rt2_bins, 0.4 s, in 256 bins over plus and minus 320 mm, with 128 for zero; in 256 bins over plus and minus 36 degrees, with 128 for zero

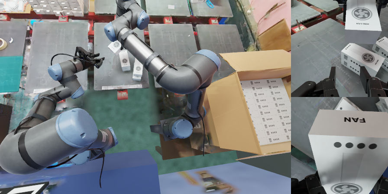R 633 -11 230, -18 26 -95, -82 -57 0, 68. L 576 118 212, 53 -66 -54, -78 -63 1, 40. Camera 79 3 986, 21 -15 -97, -22 -97 11

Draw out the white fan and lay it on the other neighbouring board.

0 128 128 128 128 128 128 174 125 119 123 125 124 117 140
